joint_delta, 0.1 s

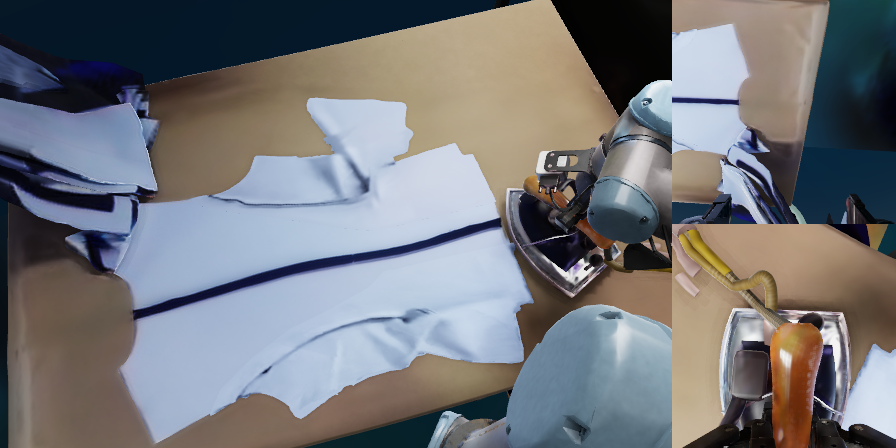R joints 46 -85 121 -124 -91 -68, 413 -525 93, -2 1 -100, -42 91 2, 26. L joints 73 -126 111 -103 -81 -16, 376 374 426, 49 1 -87, -4 100 -1, 88. Camera 155 -39 955, 38 -11 -92, -28 -96 0

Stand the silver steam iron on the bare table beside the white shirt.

R504483488523500503474
